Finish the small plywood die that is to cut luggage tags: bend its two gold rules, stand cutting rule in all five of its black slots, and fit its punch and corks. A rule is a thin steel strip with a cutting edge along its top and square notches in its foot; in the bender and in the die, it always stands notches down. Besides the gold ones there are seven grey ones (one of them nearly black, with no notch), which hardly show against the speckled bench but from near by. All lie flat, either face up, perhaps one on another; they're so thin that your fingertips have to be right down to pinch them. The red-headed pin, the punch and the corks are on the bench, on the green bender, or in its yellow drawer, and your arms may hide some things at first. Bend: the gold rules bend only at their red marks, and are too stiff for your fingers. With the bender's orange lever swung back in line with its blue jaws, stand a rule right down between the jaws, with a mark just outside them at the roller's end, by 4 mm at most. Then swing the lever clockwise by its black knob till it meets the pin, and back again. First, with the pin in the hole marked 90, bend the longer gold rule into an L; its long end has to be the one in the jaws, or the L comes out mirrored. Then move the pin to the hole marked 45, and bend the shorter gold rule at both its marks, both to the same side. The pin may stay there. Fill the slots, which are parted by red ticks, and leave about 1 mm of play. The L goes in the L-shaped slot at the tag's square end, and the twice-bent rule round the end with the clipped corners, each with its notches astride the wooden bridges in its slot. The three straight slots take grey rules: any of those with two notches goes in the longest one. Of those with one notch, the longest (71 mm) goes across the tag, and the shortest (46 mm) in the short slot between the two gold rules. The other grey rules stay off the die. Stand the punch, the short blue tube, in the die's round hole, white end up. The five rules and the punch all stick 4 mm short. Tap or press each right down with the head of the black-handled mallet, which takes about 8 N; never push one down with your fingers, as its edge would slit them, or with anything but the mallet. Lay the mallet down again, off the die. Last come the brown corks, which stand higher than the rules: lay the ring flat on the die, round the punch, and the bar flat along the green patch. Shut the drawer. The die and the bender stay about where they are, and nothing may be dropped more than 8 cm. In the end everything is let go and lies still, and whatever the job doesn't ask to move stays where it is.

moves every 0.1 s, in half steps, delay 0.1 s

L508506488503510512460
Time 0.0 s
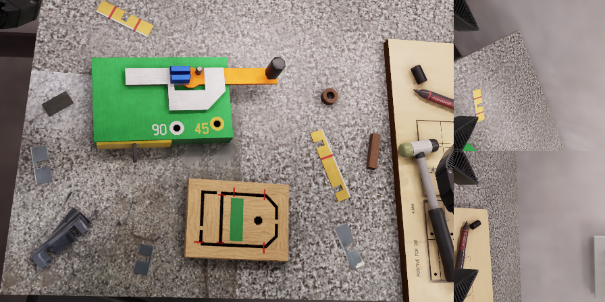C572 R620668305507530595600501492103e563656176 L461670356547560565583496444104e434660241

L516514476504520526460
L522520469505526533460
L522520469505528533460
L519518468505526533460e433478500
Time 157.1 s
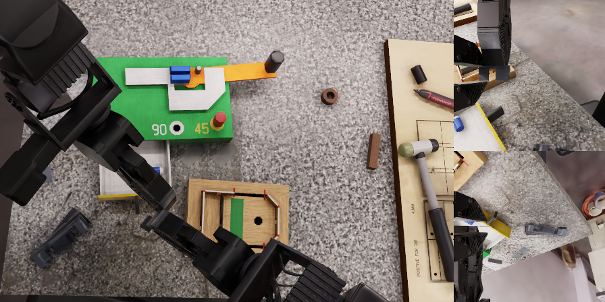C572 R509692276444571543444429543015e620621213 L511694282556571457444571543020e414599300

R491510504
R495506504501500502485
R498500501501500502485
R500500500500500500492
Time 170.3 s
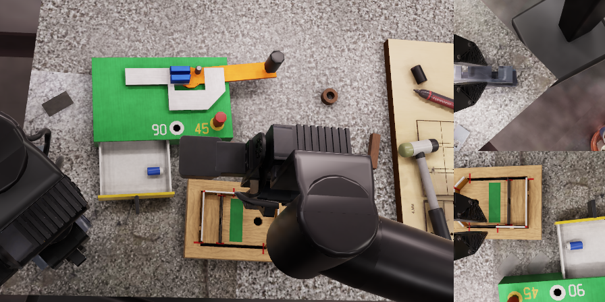C572 R544702289500600500503500600012e603625240 L477707270503600499428503569021e407601295

L514466507502466478490
L512468504500466478490
L512470502498468479490
L510472504496468480490
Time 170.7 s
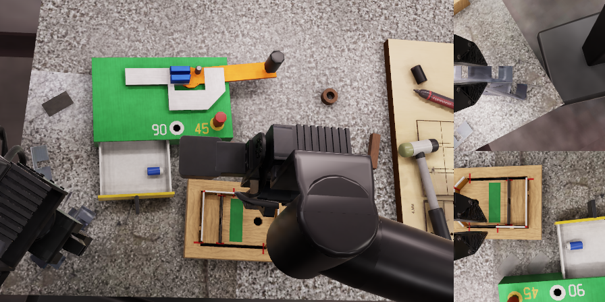C572 R544702289500600500503500600012e603625240 L481701272519598502415515551021e394599285

L510474503495466478490
L510476504493466479490
L509478501492468480490
L512482502489470479490
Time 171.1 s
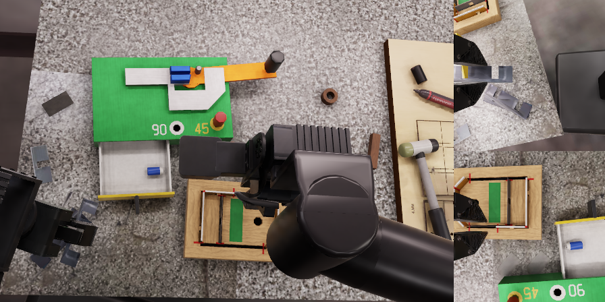C572 R544702289500600500503500600012e603625240 L484695273533594505410531529021e385597275

L511484500487470479490
L508488503486470482490
L509488501483470481490
L509490501481472484490
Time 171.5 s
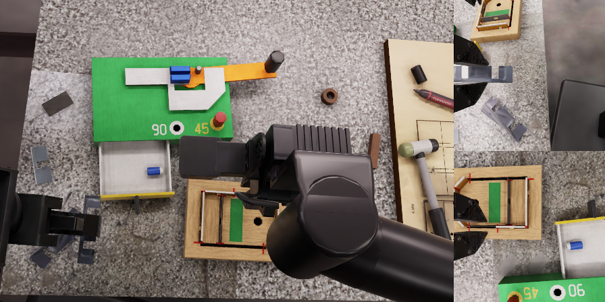C572 R544702289500600500503500600012e603625240 L487692274547588505412546507021e380596267

L510494503479472487490
L511496506478474488490
L510498504474474489490
L512498508474476489490
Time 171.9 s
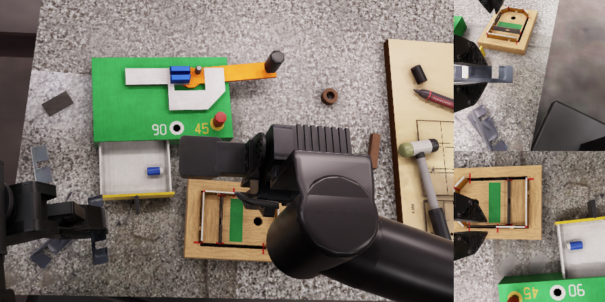C572 R544702289500600500503500600012e603625240 L489691274555583500418554481021e379595264

L512498508473476492490
L512500508471478492490
L515498509473478492490
L515500509474480494490
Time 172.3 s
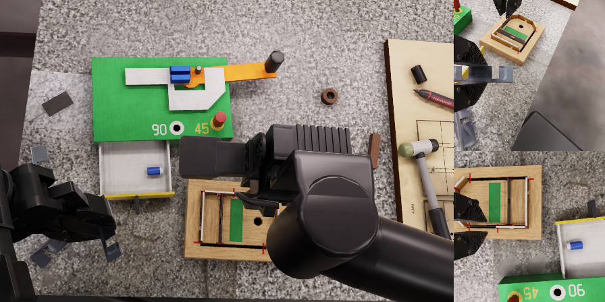C572 R544702289500600500503500600012e603625240 L492690274561579493427552455021e380595266

L513498505472482494490
L509498507483488496490
L509498507483488496490
L512498504474484495490
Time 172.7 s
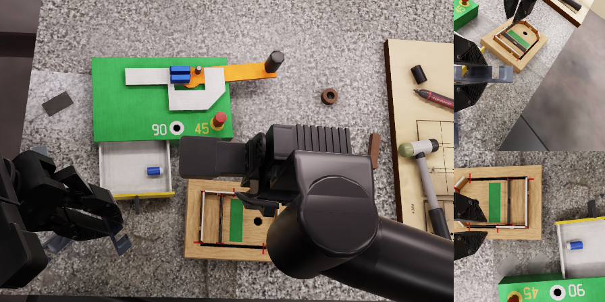C572 R544702289500600500503500600012e603625240 L494690275565575487436545438021e381596268

L509500505481488497490
L505500502493496499490
hold
hold
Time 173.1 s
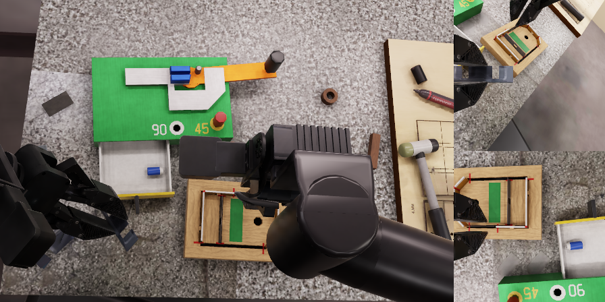C572 R544702289500600500503500600012e603625240 L495691276567573484441539430021e382596270

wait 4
L505500502487492499490
L510500504472486501490
L511502506469484504490
L513502505469486504490
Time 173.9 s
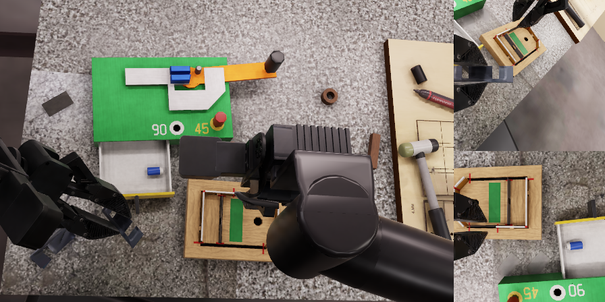C572 R544702289500600500503500600012e603625240 L497690276568570479446529421021e383597272

L510504504469488508490
L510506504468490511490
L511506506469492513490
L509506507467492516490
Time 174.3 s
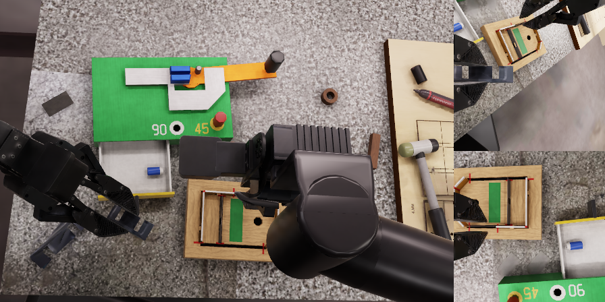C572 R544702289500600500503500600012e603625240 L499691276566568468453505412021e388598278

L511504506467494516490
L511504506469496515490
L511506506470496517490
L511506506469496519490
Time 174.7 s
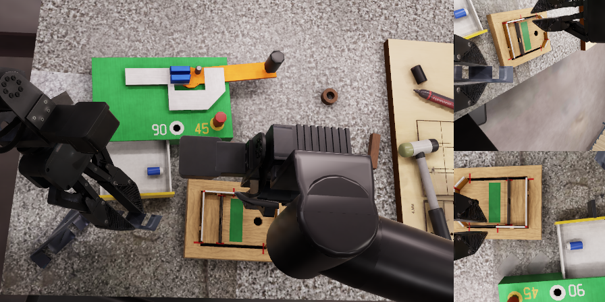C572 R544702289500600500503500600012e603625240 L501692276560565454458477412021e394600285

L511506506470498521490e542518533
L511506506472498522490e543520530
L512504502470498521490
L509506501471500523490
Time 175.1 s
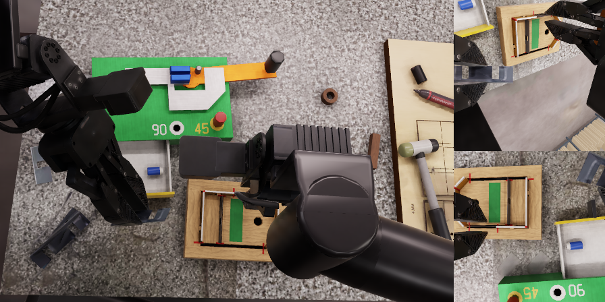C572 R544702289500600500503500600012e603625240 L502693277552562441466452419021e403603292

L510506504473500524490
L512504504473502524490
R478484489506492508500 L510504504475502523490
R456466477513486516500 L510504504478502524490
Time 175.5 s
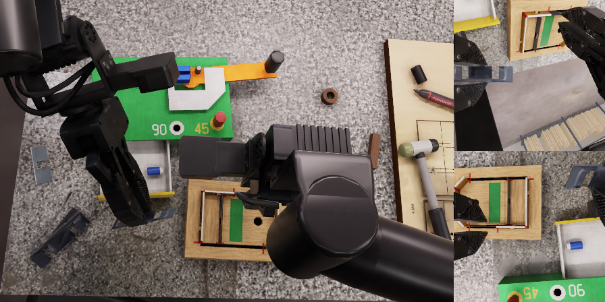C572 R543701289499600501502499600012e603625240 L504693277542556428476430432021e415605299

R459468478512488514500 L506504504483502518490
R456470477512486514500 L505504502483502516490
R450464477518484517500e512518461 L503504501479502522490
R458470476514488514500e509518464 L506504500483502518490
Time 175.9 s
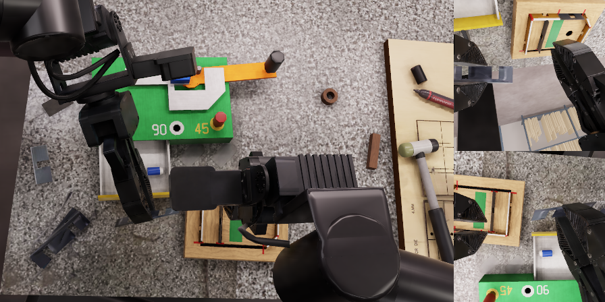C572 R535694285488599511493489599012e606627234 L505694278533550420486419444021e427606303

R457472470512488514500 L508504499483502518490
R450462473518484517500 L503504501479502522490
R458468476514486514500 L504506500483502518490
R461476479511490511500 L504508500485502515490
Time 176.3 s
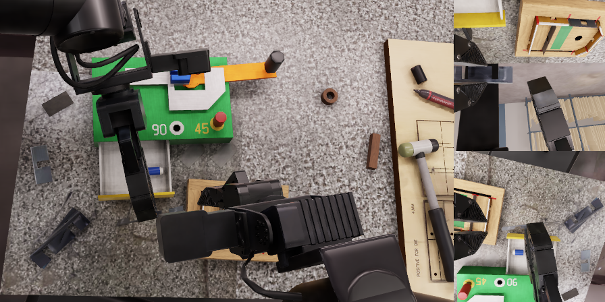C572 R525687280477595519485477596012e608629228 L506694278526542413497410456021e439609304

R463478485513490510500 L502506499483502516490
R465482482510490509500 L504508498485502517490
R477488486507494506500 L502506499490502513490
R482504494503496503500 L499506498496502506490
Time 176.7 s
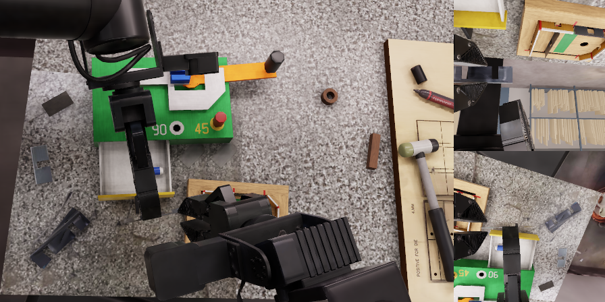C572 R519683277469592525481468593012e609630225 L507694278522534409506406466021e448612304

R489516500 L497504499
R491520504 L497502499
R491516504501498502500e492514490
R490512502e494512490 L496502500
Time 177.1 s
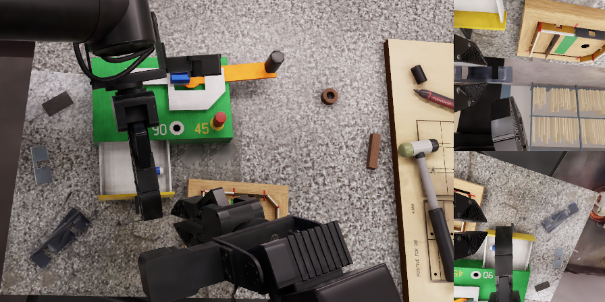C572 R517685277468591526480467592012e608632224 L507694278521534408507406467021e451612304

R495512504
R493512505
R491512504
R494506502
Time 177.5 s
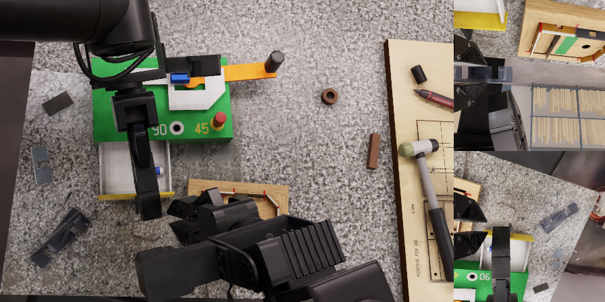C572 R516688277468591526480467592012e607633223 L507694278521534408507406467021e451612304

R496502502
hold
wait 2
R497508503
R498512505
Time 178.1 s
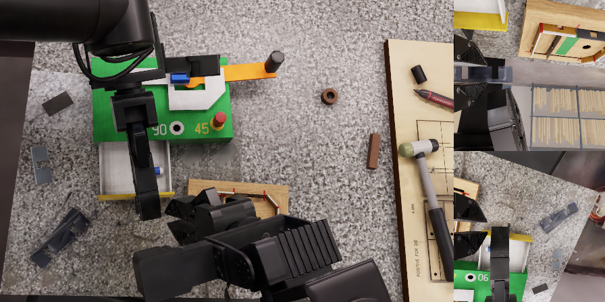C572 R515689278467591526480466592012e607634223 L507695278521534408507406467021e450612304

R497514503
R495512504
R497514503
R497514503
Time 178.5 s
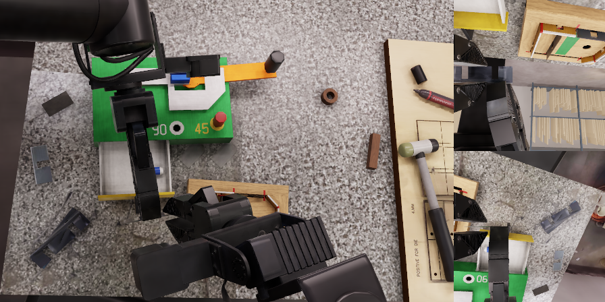C572 R515691278467591526480466592012e606634223 L507695278521534408507406467021e450612304

R499508503500500500488
R498502501500500500488
R498500501500500500493
hold
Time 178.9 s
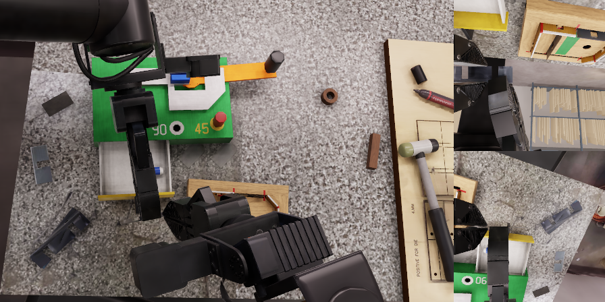C572 R515693279468591526480466592002e606635223 L507695278521534408507406467021e450612304

hold
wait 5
L503500501500500500514
L503500501500500500513
L500500500500500500511
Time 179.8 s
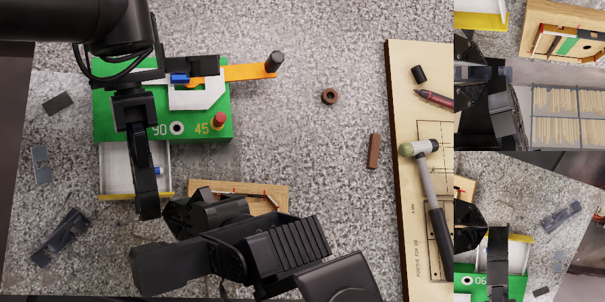C572 R514693279467591526480467592001e606635223 L507695278521534408507406467026e450612304

hold
hold
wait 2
L500498504
L499498509
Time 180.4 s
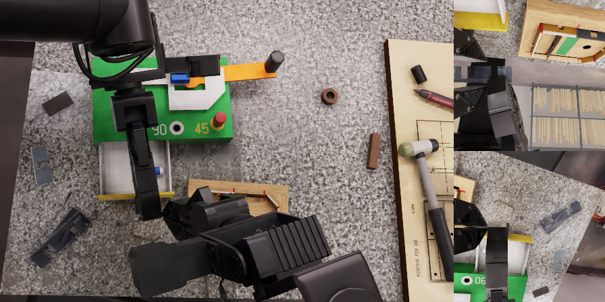C572 R514693279467591526480467592001e606635222 L507694278521534408507406467033e451612304

R529504490491508499499 L496494521
R557508481483514496499 L494488533
R571508479481516495499 L494488539
R569508478479516496499 L493488542
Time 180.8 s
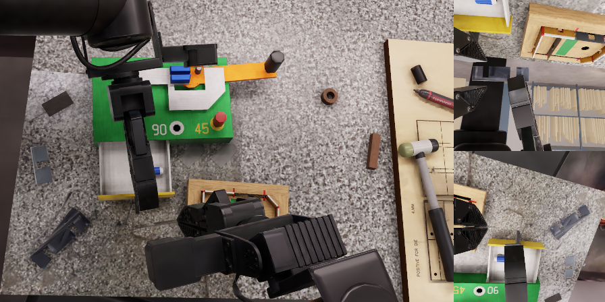C572 R521694276470593520485474595001e608633220 L505693282521533408508406468033e451612304

R571510477479516496499 L494486544
R569508478481516495499 L494486544
R565508480482516494499 L498492527
R556508483484514493499 L500498511
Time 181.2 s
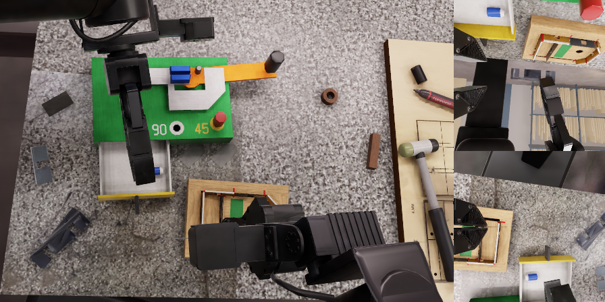C572 R535696271475596509494490599001e613630216 L504690290521533408508406468033e454611304

R546508485487510495499
R537506491490508496499
R532506493492508497499
R520504496497506497499
